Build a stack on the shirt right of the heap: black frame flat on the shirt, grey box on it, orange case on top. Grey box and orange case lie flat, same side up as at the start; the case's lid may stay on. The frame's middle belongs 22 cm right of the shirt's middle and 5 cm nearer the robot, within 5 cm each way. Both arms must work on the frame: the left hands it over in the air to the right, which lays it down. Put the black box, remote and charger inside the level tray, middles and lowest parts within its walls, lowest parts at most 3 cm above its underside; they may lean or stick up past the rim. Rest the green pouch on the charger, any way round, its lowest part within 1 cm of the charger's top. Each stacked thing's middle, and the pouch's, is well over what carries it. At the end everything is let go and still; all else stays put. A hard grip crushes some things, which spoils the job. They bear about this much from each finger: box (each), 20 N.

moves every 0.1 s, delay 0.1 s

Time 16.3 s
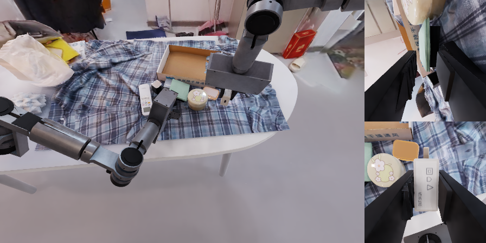C559 R534609339507595530597501474023e591509299 L490621348525542587465588468026e404574299 E500560

hold
hold
L502502503
L504503506501501500500
L504502508
L504502510
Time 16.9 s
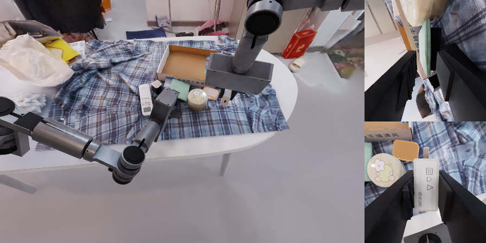C559 R534609339507595530597501474023e591509299 L491622349526541587465588469026e405574299 E500560

L503502509
L503502508
L502501505
hold
hold
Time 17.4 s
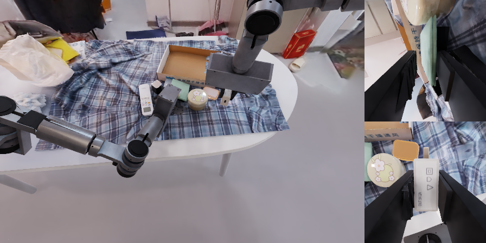C559 R534609339507595530597501474023e591509299 L493623353526541588465588469026e405574299 E500560

hold
L500500500500500500480
L500500500500500500480
hold
hold
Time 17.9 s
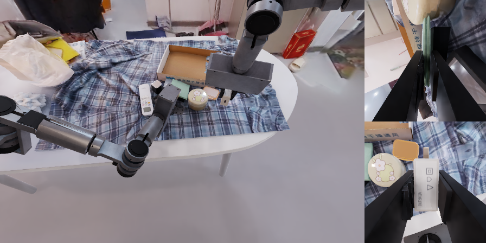C559 R534609339507595530597501474023e591509299 L493622353526541588465589469007e406573299 E500560

hold
hold
L500496500
L500491501
L501488502500500500506
L501487501
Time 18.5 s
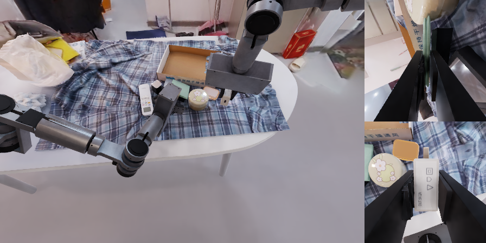C559 R534609339507595530597501474023e591509299 L493621353526541587464588469006e405572300 E500560

L497480499
L493474496
L487475492496501491500
L483479488493501484500
L483488491494501486500
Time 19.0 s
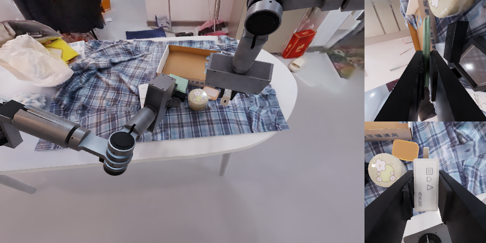C559 R534609339507595530597501474023e591509299 L490610350530542586472590466006e399569301 E500560

L489496493496501489500
L493499498498500494500
L498500499
hold
hold
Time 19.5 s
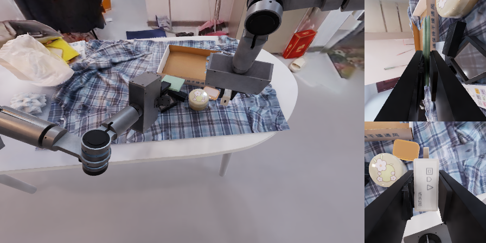C559 R534609339507595530597501474023e591509299 L486607348537542583483591462006e388570301 E500560

hold
B505503498
B509505496
B513508495
B516509495
B516510494
B516510494
B516510493
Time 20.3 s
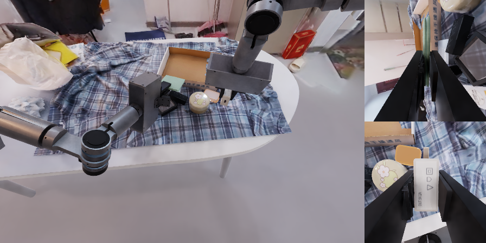C560 R532608339507595530597501475023e590508299 L484606348537542583483591462006e387569300 E500560

B516510493
B516510493
B516510493
B516510494
B516510494
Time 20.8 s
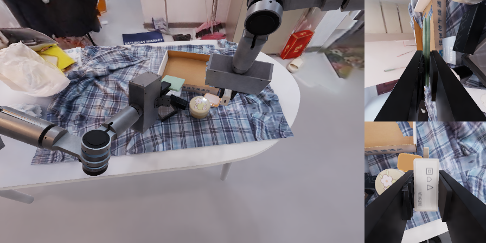C559 R536610339507595530597501476023e594510299 L488608347536542583484591462006e391571298 E500560

B516510493
B516510493
B516510493
B516510493
B516510494
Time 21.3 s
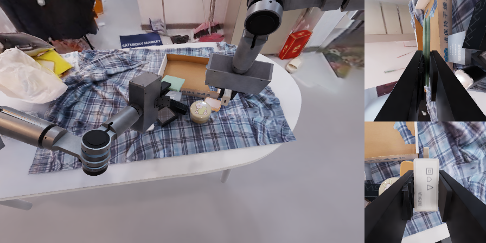C560 R537610338507595530597501474023e594511297 L489609347537542583483591462006e392571299 E500560

B516510494
B516510494
B516510494
B516510493
B516510493
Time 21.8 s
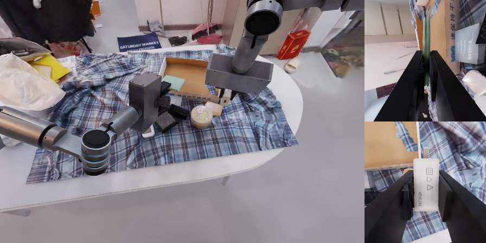C561 R536612339507595530597501476023e594512299 L487610346536542584484591461006e391572297 E500560

B516510493
B516510493
B516510494
B516510493
B516510493
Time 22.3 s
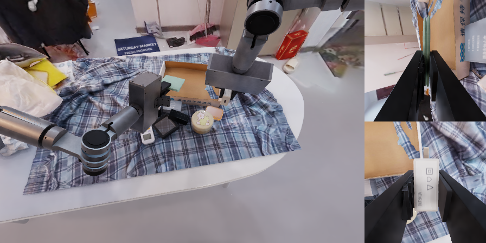C560 R536611343507595530597501475023e593511303 L488610351536542583484591462006e391572302 E500560

B516510493
B516510493
B516510494
B516510494
B516510494
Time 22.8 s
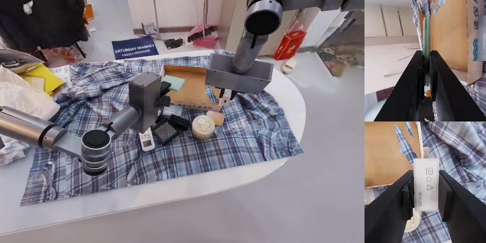C560 R535610339507595530597501475023e592510299 L486608347537542583483591462006e389571299 E500560

B516510494
B516510493
B516510493
B516510493
B515510493
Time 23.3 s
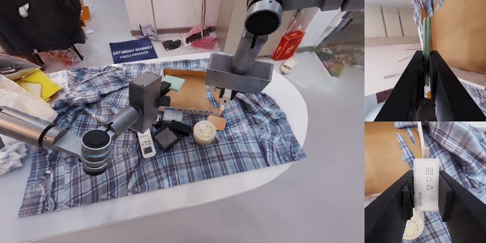C560 R534610337507595530597501474023e591510296 L486608346538542583483591462006e388570299 E500560

B515510494
B515510494
B516510494
B516510493
B516510493
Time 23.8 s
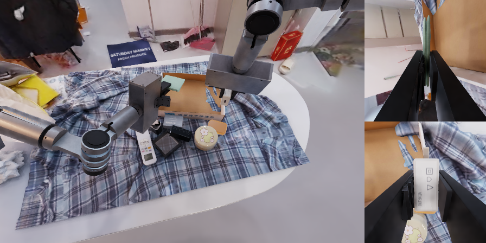C559 R536608341508595530596501472023e592508299 L488607350539542582482591462006e389569305 E500560

B516510493
B516510493
B516510494
B516510494
B516510494
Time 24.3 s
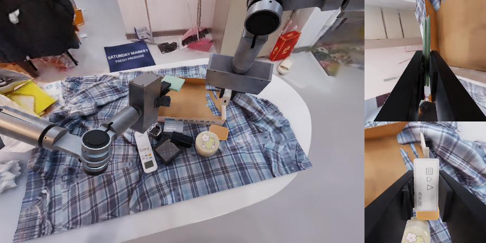C560 R537609339507595530597501474023e594510298 L489608347537542583483591462006e391570300 E500560

B516510494
B516510493
B516510493
B516510493
B516510493
